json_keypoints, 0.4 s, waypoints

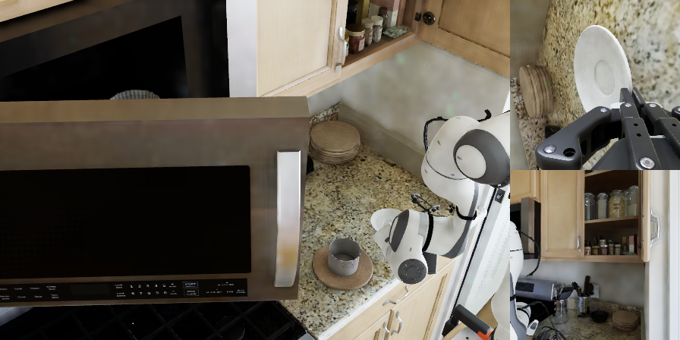R 481 -94 58, 65 -55 -53, -41 34 -85, 6. Camera -309 922 1353, 64 -42 -65, -55 -83 0
{"arm": {"points": [403.3, -28.1, 121.2, 486.4, -98.2, 68.7, 475.9, -89.5, 46.8]}}

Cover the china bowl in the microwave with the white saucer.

{"arm": {"points": [425.1, -1.3, 269.8, 507.9, -70.6, 216.5, 500.0, -64.0, 199.3]}}
